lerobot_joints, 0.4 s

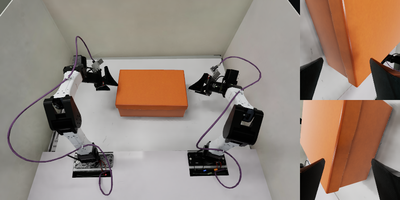R joints -16 91 59 -20 -58 9, 361 -259 157, 56 72 -40, 24 -61 -76, 84. L joints 5 101 85 -49 48 -3, 380 216 170, 33 -71 -62, -17 -69 71, 85. Camera -165 4 933, 51 -1 -86, -2 -100 0
{"right_j1.pos": -16.5, "right_j2.pos": 90.6, "right_j3.pos": 58.9, "right_j4.pos": -20.0, "right_j5.pos": -58.2, "right_j6.pos": 9.0, "right_grip.pos": 99, "left_j1.pos": 5.4, "left_j2.pos": 101.2, "left_j3.pos": 84.5, "left_j4.pos": -49.4, "left_j5.pos": 48.0, "left_j6.pos": -2.8, "left_grip.pos": 99}

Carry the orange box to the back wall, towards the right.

{"right_j1.pos": -16.5, "right_j2.pos": 90.6, "right_j3.pos": 58.9, "right_j4.pos": -20.0, "right_j5.pos": -58.2, "right_j6.pos": 9.0, "right_grip.pos": 99, "left_j1.pos": 8.0, "left_j2.pos": 101.4, "left_j3.pos": 81.1, "left_j4.pos": -44.8, "left_j5.pos": 52.3, "left_j6.pos": -5.8, "left_grip.pos": 100}
